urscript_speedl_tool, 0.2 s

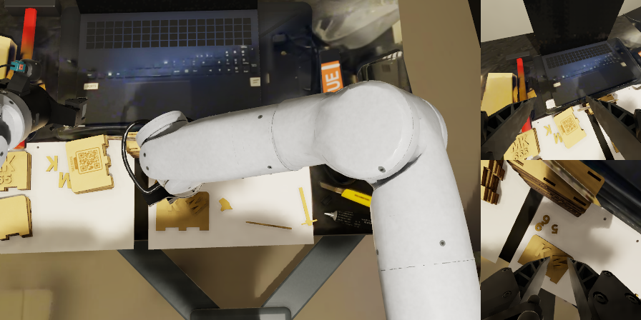R -95 1047 214, 0 100 0, 85 0 52, 27. L -291 908 337, 16 83 53, 96 -2 -27, 83. Camera 1092, 0 97 25, 100 0 0

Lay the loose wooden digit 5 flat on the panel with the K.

speedl(in_tool([0.069, -0.015, -0.002, -0.02, 0.00, 0.26]), a=5) # right
rq_move(187) # right
speedl(in_tool([0.000, 0.000, 0.000, 0.00, 0.00, 0.00]), a=5) # left
rq_move(0) # left
